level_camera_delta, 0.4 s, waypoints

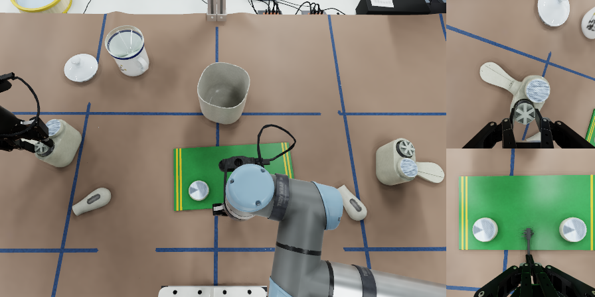R 45 767 109, 0 100 0, 100 0 7, 4. L -471 704 272, 19 98 -4, 94 -17 29, 43. Camera 792, 1 94 35, 100 -1 0

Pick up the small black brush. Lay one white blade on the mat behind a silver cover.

R498438519499502509496 L530452515502503494460
